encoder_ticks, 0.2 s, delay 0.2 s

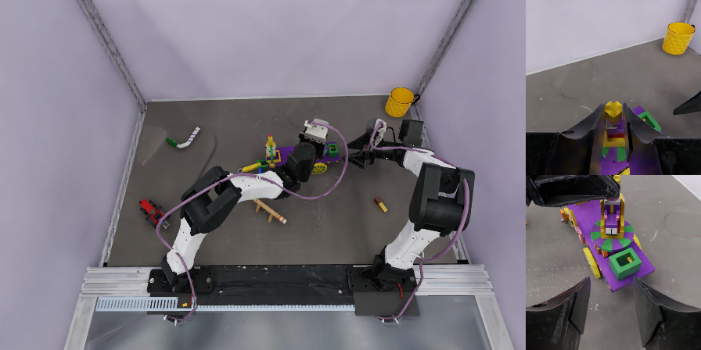R joints -13 100 58 -10 -76 -52, 386 -235 129, 36 91 -20, 93 -37 0, 48. L joints -55 122 80 42 -31 0, 421 -138 181, 91 -41 -1, -41 -91 0, 18. Camera -162 12 954, 49 4 -87, 0 -100 -4
1901,3187,2711,1938,1186,1459,48,1420,3436,2955,2526,1695,2052,18

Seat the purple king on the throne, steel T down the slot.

1901,3187,2711,1938,1186,1459,48,1418,3455,2943,2557,1694,2050,0
